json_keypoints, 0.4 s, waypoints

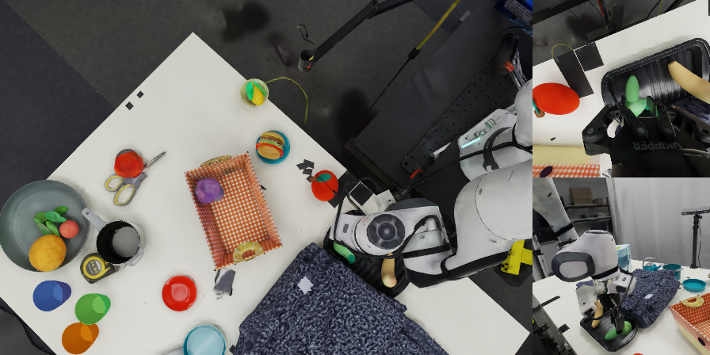R 396 -122 45, 3 6 -100, 35 93 7, 52. Camera 551 -309 1215, -10 -9 -99, -67 74 0
{"arm": {"points": [393.4, -129.1, 164.8, 384.0, -155.2, 42.7, 408.9, -88.3, 47.5]}}

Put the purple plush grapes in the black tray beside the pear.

{"arm": {"points": [402.3, -163.8, 231.3, 386.4, -206.8, 107.9, 424.1, -105.5, 115.3]}}
